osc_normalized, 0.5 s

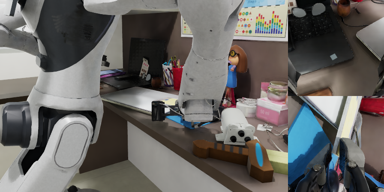R 311 -182 35, 44 82 -37, 17 33 93, 11. L 249 349 142, 92 -27 -28, -28 -96 -1, 120. Camera -280 -885 337, 50 82 -27, 86 -52 0

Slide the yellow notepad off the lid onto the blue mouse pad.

[-0.001, 0.000, 0.154, 0.162, -0.081, 0.001, 1.00, 0.000, 0.000, 0.000, 0.000, 0.000, 0.000, -1.00]
